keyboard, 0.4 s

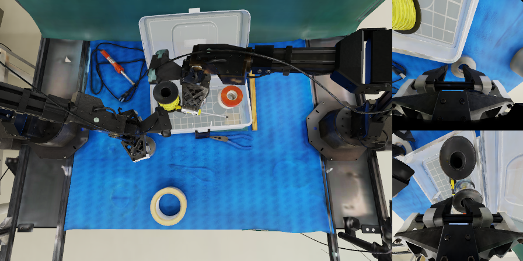R -2 574 225, -5 100 0, 22 1 98, 26. L -180 658 105, 3 100 -1, 31 -2 -95, 41. Camera 678, 0 98 20, 100 0 0

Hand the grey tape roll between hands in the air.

R> r1 w1 x26 L> x1
